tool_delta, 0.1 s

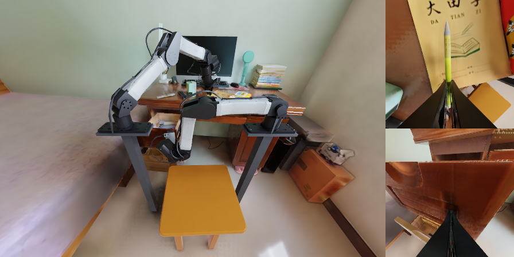R -149 496 587, -31 18 93, 95 4 31, 0. L 123 262 835, 25 94 24, 69 0 -72, 9. Camera 307, 1 56 83, 100 -2 0

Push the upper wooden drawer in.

R499526546502497492500 L485500521500497500491
